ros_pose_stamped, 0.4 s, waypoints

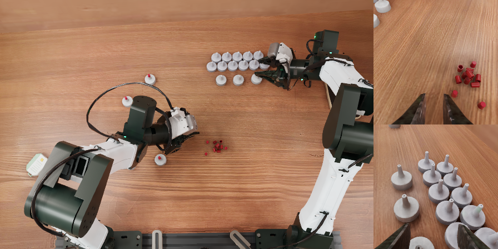R 493 -195 57, 32 83 -45, 94 -33 7, 42. L 297 8 63, 22 -83 -51, -97 -25 -1, 17. Camera 27 9 911, 32 2 -95, -1 -100 -3
right_pose: {position: {x: 0.4931, y: -0.1947, z: 0.0568}, orientation: {x: -0.683, y: -0.509, z: -0.443, w: 0.280}}
right_gripper: {position: 0.0423}
left_pose: {position: {x: 0.2974, y: 0.0082, z: 0.0634}, orientation: {x: 0.685, y: -0.535, z: 0.395, w: 0.298}}
left_gripper: {position: 0.0174}

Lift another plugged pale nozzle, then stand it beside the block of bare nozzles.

right_pose: {position: {x: 0.4894, y: -0.2046, z: 0.1232}, orientation: {x: -0.661, y: -0.533, z: -0.447, w: 0.281}}
right_gripper: {position: 0.0422}
left_pose: {position: {x: 0.3113, y: 0.0481, z: 0.0755}, orientation: {x: 0.677, y: -0.533, z: 0.410, w: 0.299}}
left_gripper: {position: 0.0561}
